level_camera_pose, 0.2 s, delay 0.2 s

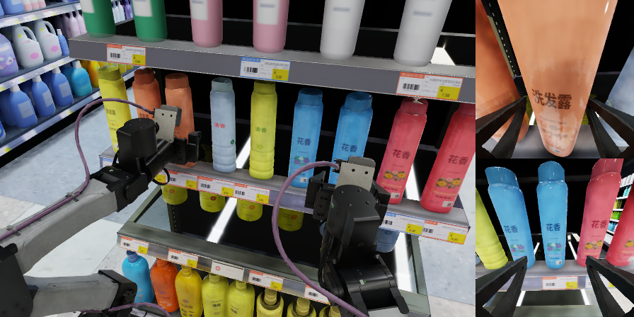R 210 390 519, 31 -2 95, 95 2 -31, 85. L -138 402 731, 30 5 95, 95 1 -31, 85. Camera 765, 0 55 84, 100 0 0
R552598380531498595595502469085 L465600433530505595595501469085

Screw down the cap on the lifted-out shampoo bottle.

R552598380531498595595502469086 L466598434531503595595500469085
